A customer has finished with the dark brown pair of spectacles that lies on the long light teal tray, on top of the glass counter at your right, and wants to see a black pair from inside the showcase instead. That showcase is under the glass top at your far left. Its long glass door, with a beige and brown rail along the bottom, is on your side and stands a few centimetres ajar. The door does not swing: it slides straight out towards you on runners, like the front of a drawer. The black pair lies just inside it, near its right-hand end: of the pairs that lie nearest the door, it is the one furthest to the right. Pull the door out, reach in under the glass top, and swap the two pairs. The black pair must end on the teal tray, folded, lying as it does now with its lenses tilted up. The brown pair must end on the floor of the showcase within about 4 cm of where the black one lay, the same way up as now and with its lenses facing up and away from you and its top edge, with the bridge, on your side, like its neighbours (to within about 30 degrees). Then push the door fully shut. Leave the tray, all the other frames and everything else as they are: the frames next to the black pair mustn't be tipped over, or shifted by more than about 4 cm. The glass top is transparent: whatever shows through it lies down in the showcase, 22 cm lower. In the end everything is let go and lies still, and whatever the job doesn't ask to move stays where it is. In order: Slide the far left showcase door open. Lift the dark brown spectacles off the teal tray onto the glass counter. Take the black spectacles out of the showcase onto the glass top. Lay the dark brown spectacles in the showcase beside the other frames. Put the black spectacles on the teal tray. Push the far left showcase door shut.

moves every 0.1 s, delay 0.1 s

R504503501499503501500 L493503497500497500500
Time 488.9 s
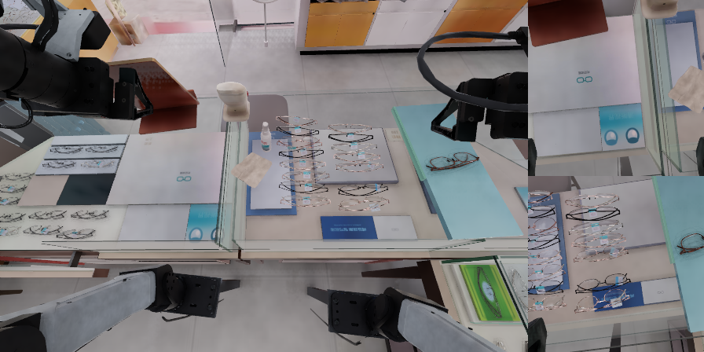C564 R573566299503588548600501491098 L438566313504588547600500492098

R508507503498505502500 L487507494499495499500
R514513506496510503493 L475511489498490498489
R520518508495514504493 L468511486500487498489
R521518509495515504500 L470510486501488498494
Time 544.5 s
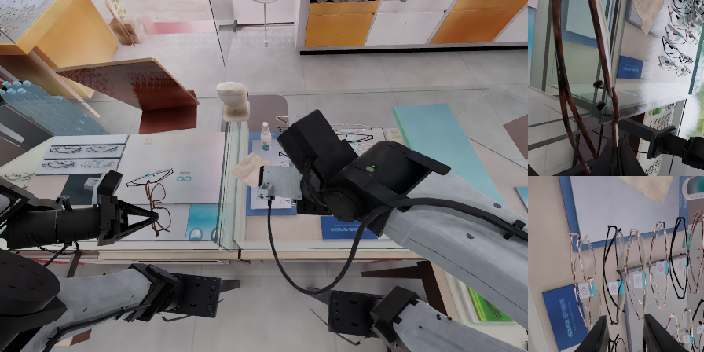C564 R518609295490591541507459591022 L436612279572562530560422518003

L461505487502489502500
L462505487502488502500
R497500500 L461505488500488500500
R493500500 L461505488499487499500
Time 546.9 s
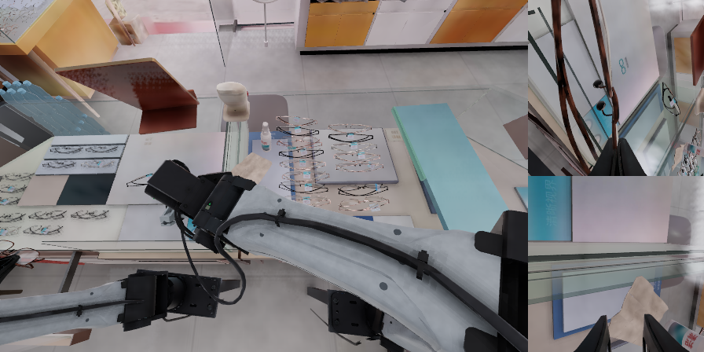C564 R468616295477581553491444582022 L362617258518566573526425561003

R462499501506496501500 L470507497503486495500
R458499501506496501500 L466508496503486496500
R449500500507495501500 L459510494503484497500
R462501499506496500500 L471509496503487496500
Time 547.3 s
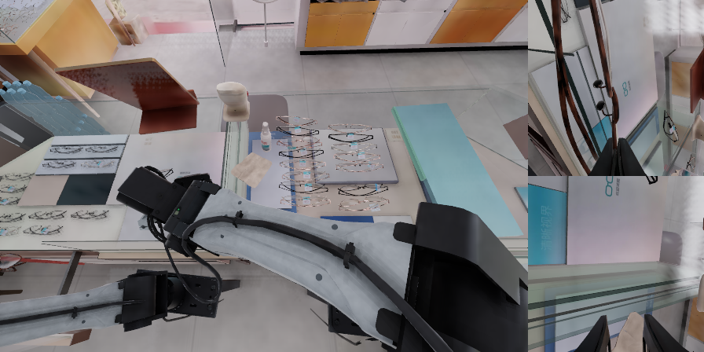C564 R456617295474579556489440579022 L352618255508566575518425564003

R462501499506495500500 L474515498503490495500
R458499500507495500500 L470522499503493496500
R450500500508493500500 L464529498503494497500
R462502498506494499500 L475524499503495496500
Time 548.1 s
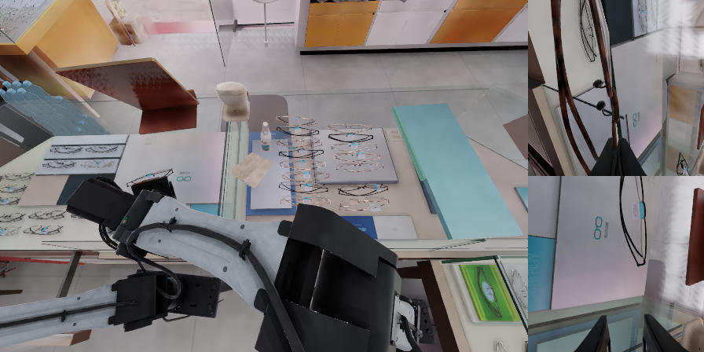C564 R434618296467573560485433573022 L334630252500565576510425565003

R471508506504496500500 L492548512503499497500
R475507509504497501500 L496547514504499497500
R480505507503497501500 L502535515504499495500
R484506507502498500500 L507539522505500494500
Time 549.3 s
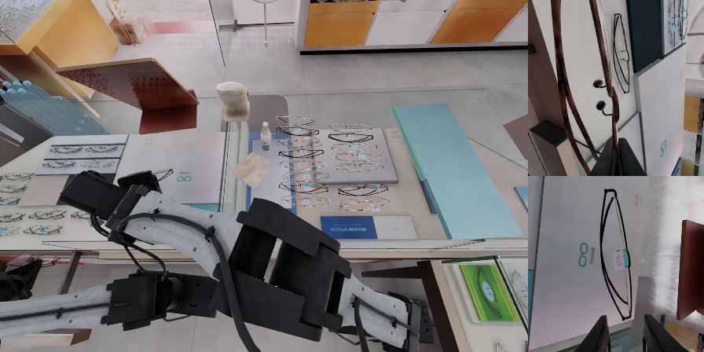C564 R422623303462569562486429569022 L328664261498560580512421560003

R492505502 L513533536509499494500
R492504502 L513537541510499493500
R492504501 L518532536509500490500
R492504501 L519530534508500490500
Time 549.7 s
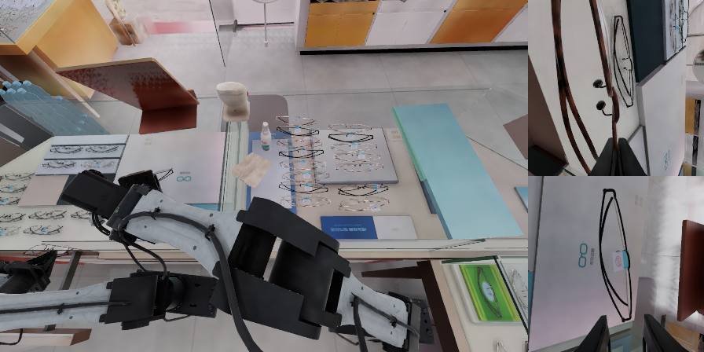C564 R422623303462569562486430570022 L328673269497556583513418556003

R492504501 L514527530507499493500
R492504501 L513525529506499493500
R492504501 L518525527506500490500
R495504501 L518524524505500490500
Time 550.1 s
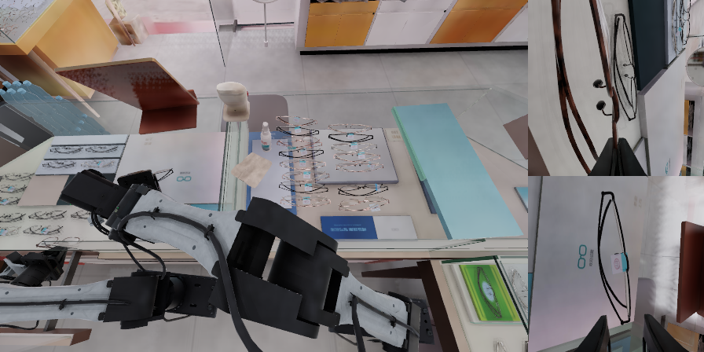C564 R421623304461568562486429569022 L328679275497553585513416553003

R497503500 L514521521504500493500
R498500500 L510516519503500495500
R498499501 L510513518503501495500
R498499501 L511514517503501494500
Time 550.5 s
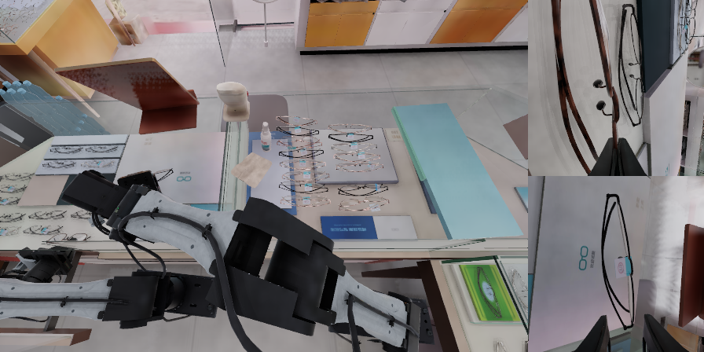C564 R421624304461569561485429569022 L329683279498552585510415552003

L511515516503501495500
L509514516503501496500
L507512516503501497500
L507510514503501497500
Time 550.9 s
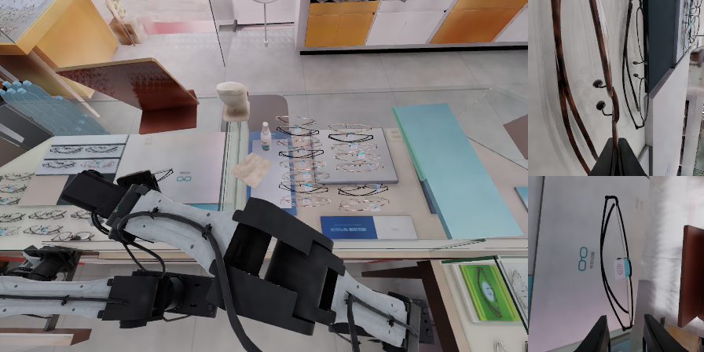C564 R421624304461569561485429569022 L329685281499552586509415552003

L508508512503501497500
L508507511503501497500
L508507511503501497500
L508507511503501497500
L508507511503501497500
L508507511503501497500
L508507511503501497500
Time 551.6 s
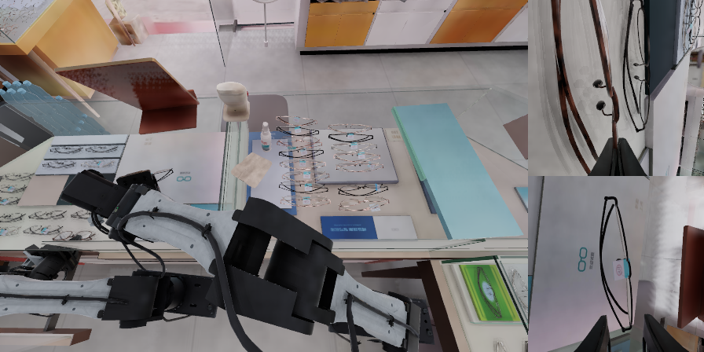C564 R420624304461568561485429569022 L329686281499551586508415551003

L508507511502501497500
L508507511502501497500
L508507511502501498500
L508507511502501498500
L509507510502502497500
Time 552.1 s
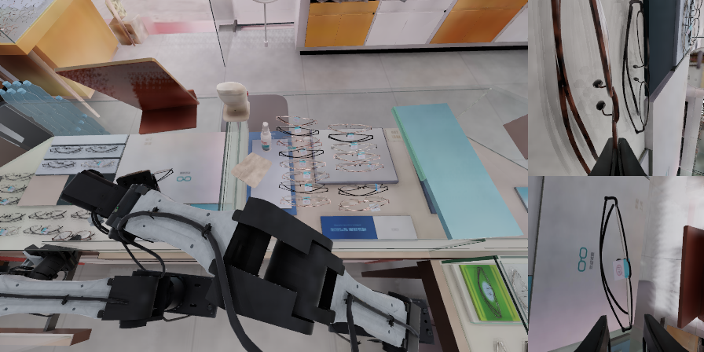C564 R420624304461568561485429569022 L329686282498551586508415551003

L511507510502502496500
L510507510502502497500
L510508510502502497500
L510508510502502497500
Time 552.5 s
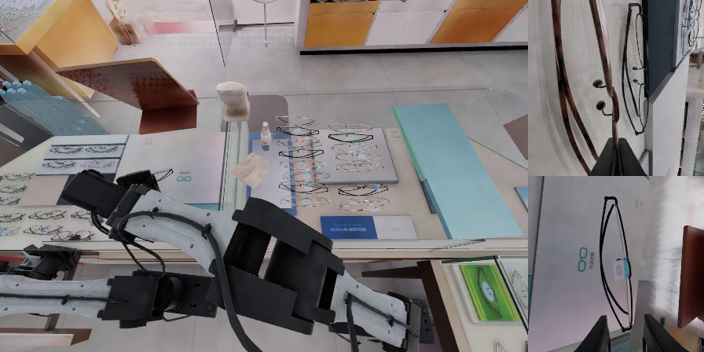C564 R420624304461568561485429569022 L328686282498551586509415551003

L510508510502502497500
L510508510502502497500
L510508510502502497500
L510507509502501497500
L506503506
L504500503
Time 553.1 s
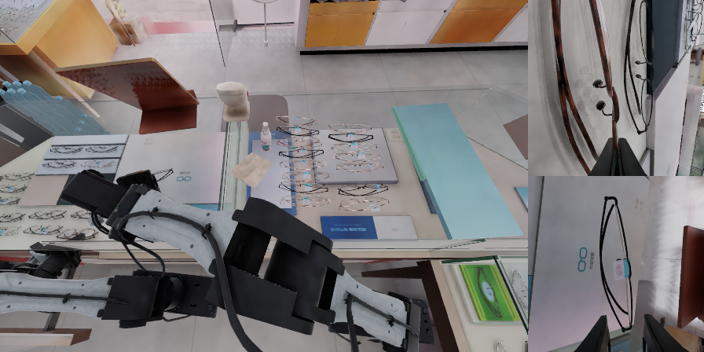C564 R420624304461568561485429569022 L330688284500551586508414550003

L503500501
L503501501
L503501500501500499519
L503501500501500499519
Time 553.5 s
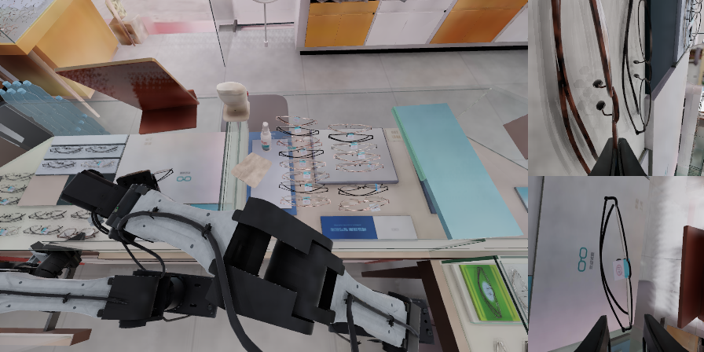C564 R420624304461568561485429569022 L330687284501550586507414550007

L502501500501500499511
L502501500
hold
hold
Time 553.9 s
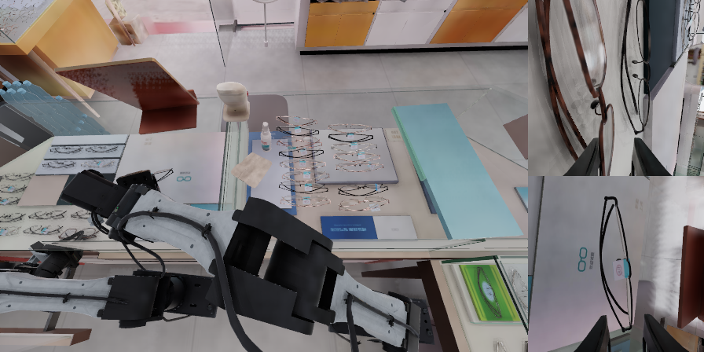C564 R420624304461568561485429569022 L331687284501550587507413549021

R500502503 L501499498
R500505507 L501497496
R500510513 L501491490
R500513517500499499500 L499485485
R500515518 L496475478498498502500
R500514518 L491465470496497504500
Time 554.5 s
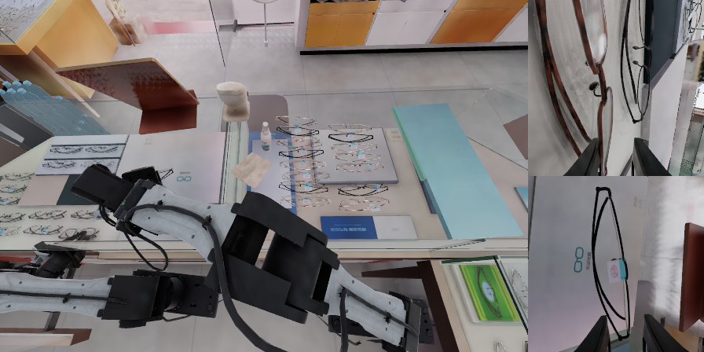C564 R420627309461568562486429569022 L334687284504549587504413549021

R498511513 L489454465493496505500
R497508509 L485449464491495506500
R497505505 L487455469491496506500
R497504503 L491462471491496504500
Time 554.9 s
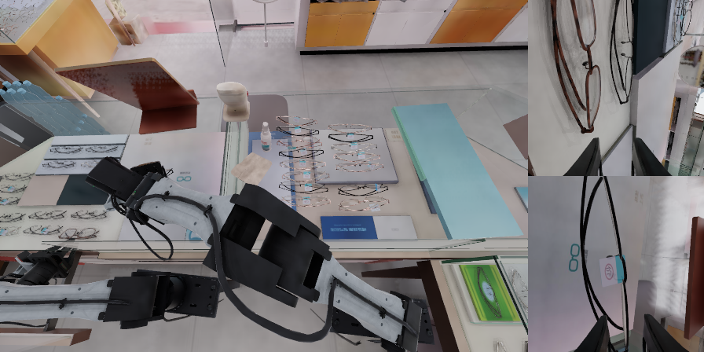C564 R420631314461569562485429569022 L333677275501553585502415553021

R498504503 L496470473491497502500
R498504503 L498473475491497501500
R499504503 L496475477492497503500
R499503502 L495476480493497503500
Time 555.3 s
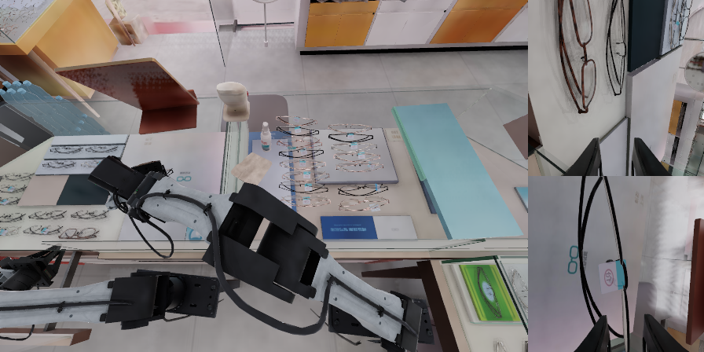C564 R420632315461569561484429569022 L332670270500558582500418558021

R499502502 L496478482494498503500
R498503502 L497480483495498502500
R498503503 L497481483495498503500
R499504503 L496481483495498503500
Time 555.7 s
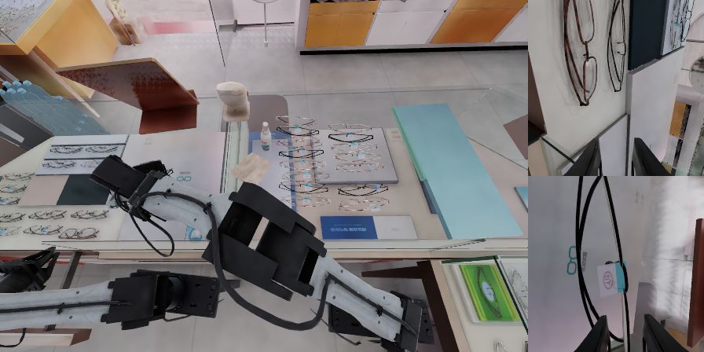C564 R419633316461569561484429569022 L332667267499560580499420560021

R499504502 L496481485495498503500
R499504503 L496483487496498503500
R498503503 L496485489496498504500
R499502502 L497486489497498503500
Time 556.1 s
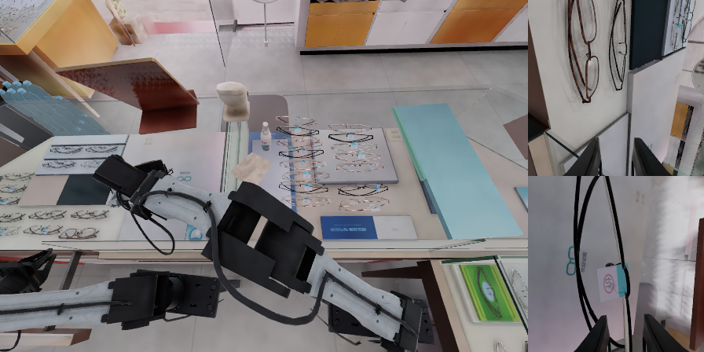C564 R419634317461569561484429569022 L332665266499562579498421562021

L497486489497498503500
L495486489497498503500
L495486489497498503500
L495486489497498503500
L495486489497498503500
L495486489497498503500
L495486489497498504500
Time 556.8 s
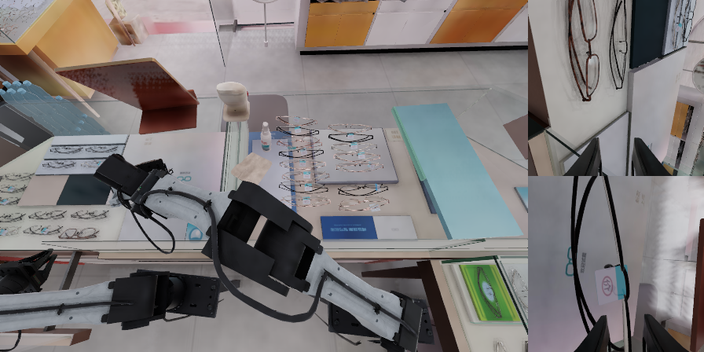C564 R419635317461569561484429569022 L332665266499562578498422562021

L496488491498498503500
L498493495
L501499498
hold
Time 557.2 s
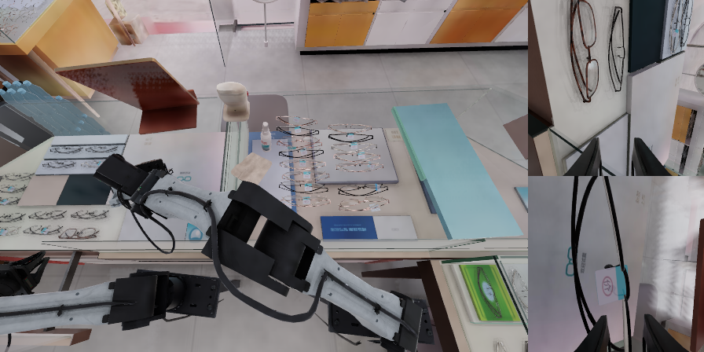C564 R419635317461569561484429569022 L331662264496563578499422563021

hold
hold
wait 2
L499498499
L498498499
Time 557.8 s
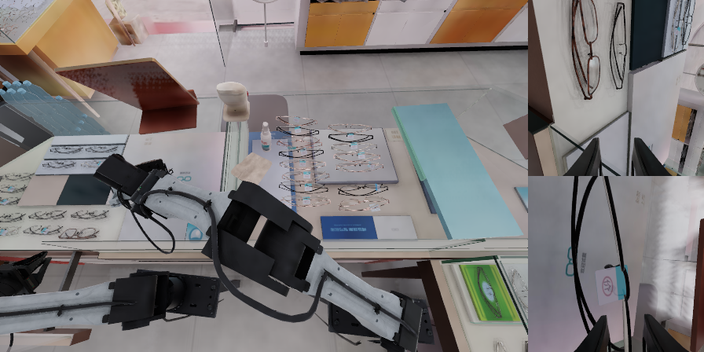C564 R419635317461569561484429569022 L332662264497563577499423563021

L498498499
L498499499
L498499499
L498499499
L498499499
L498499499
L498499499
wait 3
R500500500500499500495
R500500500500499500495
R501501500499499500492
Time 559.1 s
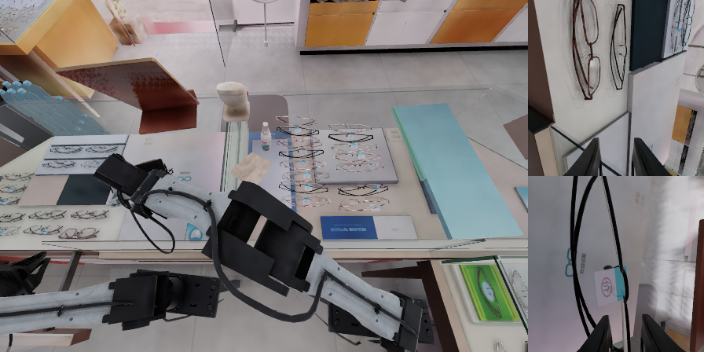C564 R419635317460568561484429569018 L331662263496563577498423563021

R501501500499500500492
R502501500500500500494
R502501500500500499495
R502502500500500499495
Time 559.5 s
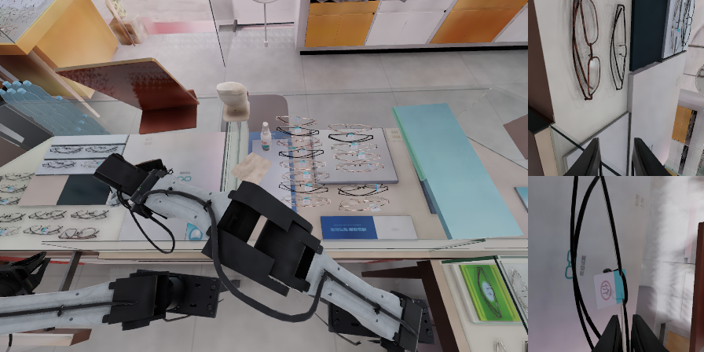C564 R418634317459568561484429569007 L331662263496563577498423563021

R503502500499500499495
R503502500
R503502499
R503502500
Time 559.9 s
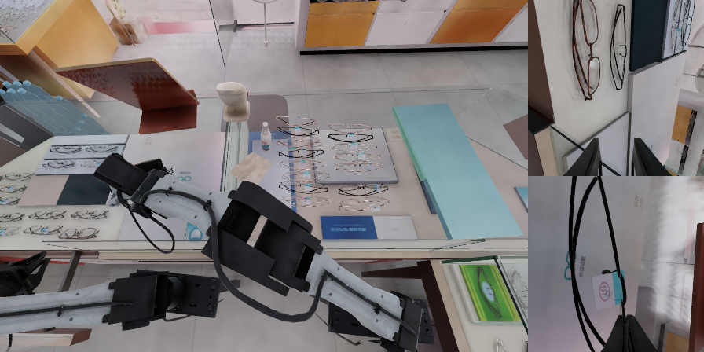C564 R418634317459568561484429569002 L331662263496563577498423563021

R503502500
R504495499500500499506 L499491495498500501495
R505488497 L498482490496499502495
R506473495 L496466480492497504492
R508458493 L498455473489495504492
R514446492 L504452470487494503494
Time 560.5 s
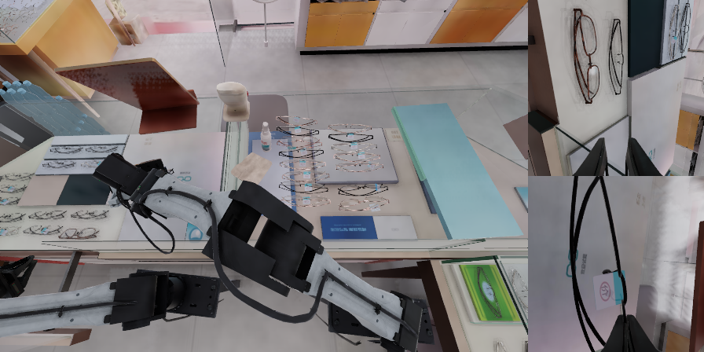C564 R419634316461570560482430570002 L328654259491567574502426567012

R516436492502500503500 L508455470486494502495
R521436492502500505500 L513467475487495500495
R524447492502500504500 L515479481489495499500
R525463494 L515489486491496497500
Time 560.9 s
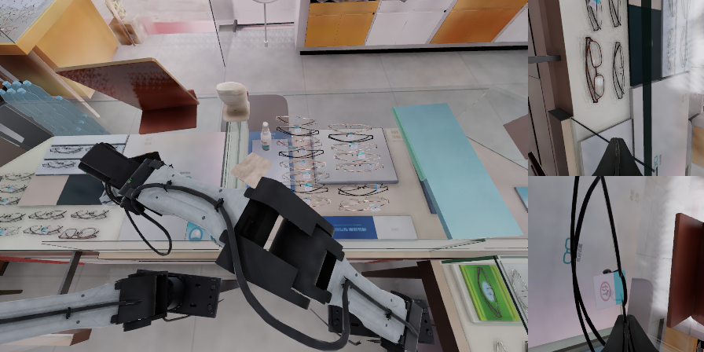C564 R424621314461570560482430570002 L327634250479575563504436577000

R523475496 L515495489493497496500
R520479497 L514498491494497496500
R516477496 L513499492496498496500
R513474497 L512500494497498496500
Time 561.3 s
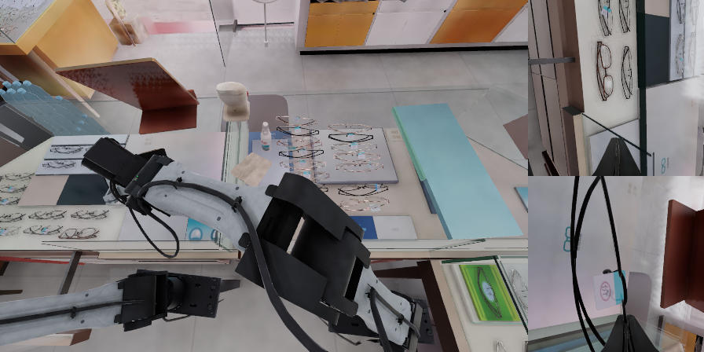C564 R430618313462571560482431570002 L328628246475578557503442581000

R512473497501500503500 L511502495497498496500
R512474497501500503500 L511502496497499496500
R512476497 L511502496497499496500
R513478497 L511502496498499496500
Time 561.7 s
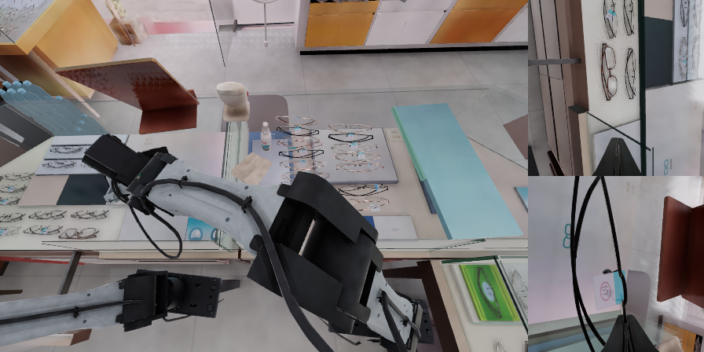C564 R432615313461570560482431570002 L329625245473580554503445583000

R511479497 L510504497498499496500
R509480498 L510506498499499496500
R507481499 L510509499500499495500
R507482498 L510510500500499495500
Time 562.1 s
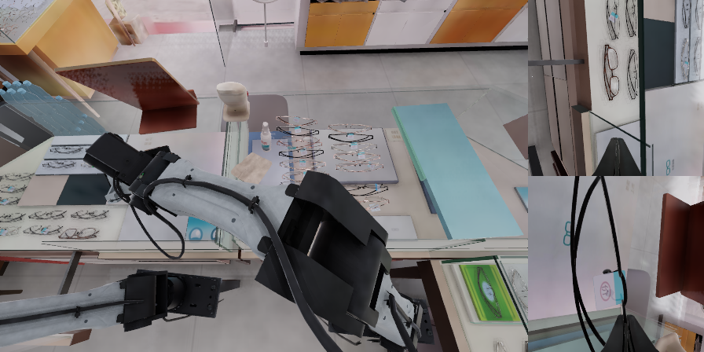C564 R434614312461570560482431570002 L329624244472581552503446584000

R507482498 L510510500500499495500
R506482498 L510510501500500495500
R506481499502500502500 L509510501500500495500
R506481499502500502500 L509509501500500495500
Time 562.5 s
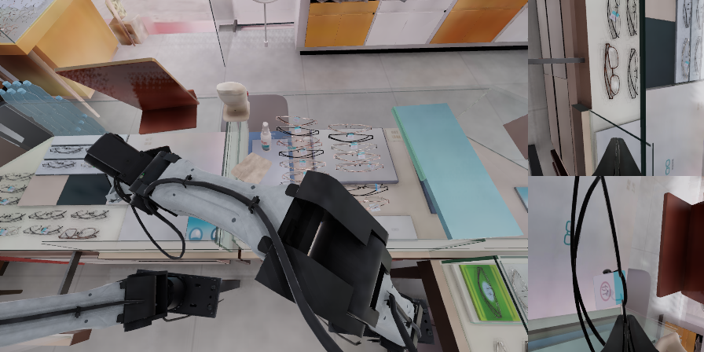C564 R434615312462571559482431570002 L330624244473581552502446584000

R506481498502500503500 L508509501500500495500
R506481498502501503500 L508509501500500496500
R506481498 L508509500500500496500
R506481499 L508509501500500496500
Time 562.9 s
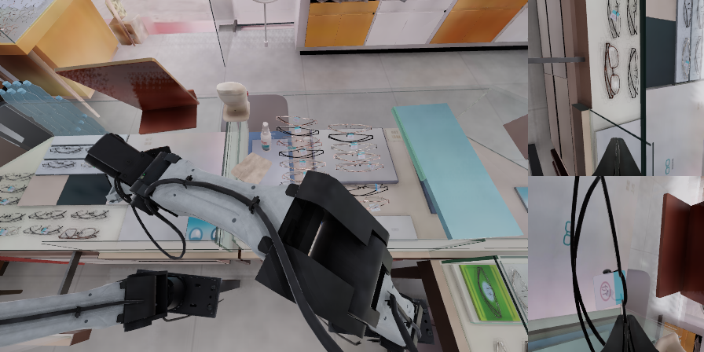C564 R434615312461570560482431570002 L330624244473581552502446584000

R506482498 L508509501500500496500
R505481498 L508509501500500496500
R506482498 L508509501500500496500
R505481498 L508509501500500496500
R506482498 L507508500500500496500
R505481498 L505506500
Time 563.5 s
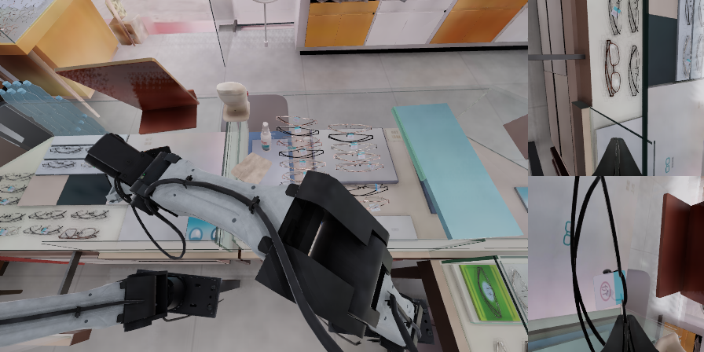C564 R434615312461570560482431570002 L331625244474581552501446584000

R505481498 L503504500
R505481498 L502504500
R505481498 L502504500
R505481498 L502504500
R505484498 L502504500
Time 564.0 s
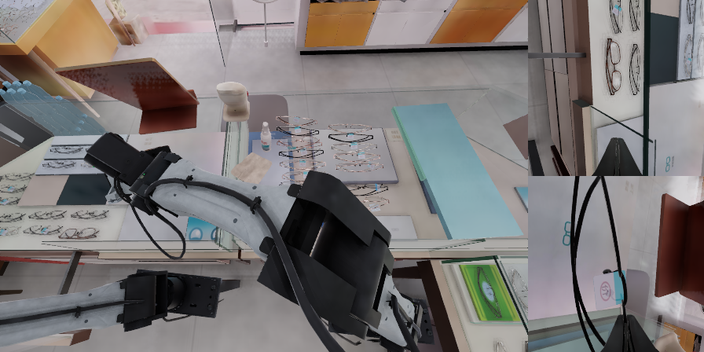C564 R434613312461570560483430570002 L331625244474582552501447585000

R504491499 L502504500
R503499499 L501504500
R502504499 L501503500
R502504500 L501503500
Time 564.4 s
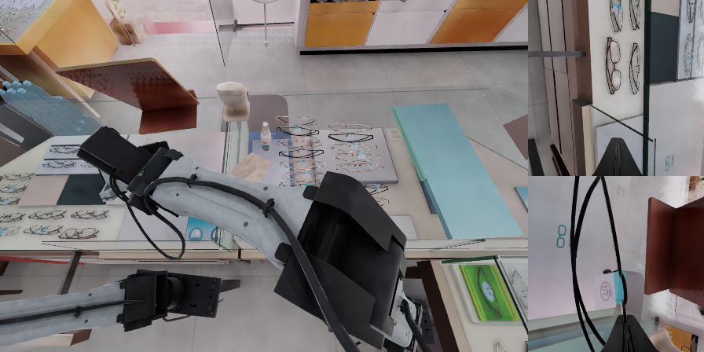C564 R435609312459568561484429569002 L331625244475582552500447585000

R502504500 L500503500
R502504500 L500503500
R512504499 L500504492499500500500
R522504497499502499500 L501505483497499500500
R534501497499504499500 L501506471495499501500
R539496497500506500500 L501506463493500502500
R543495497500506501500 L500506460492501503500
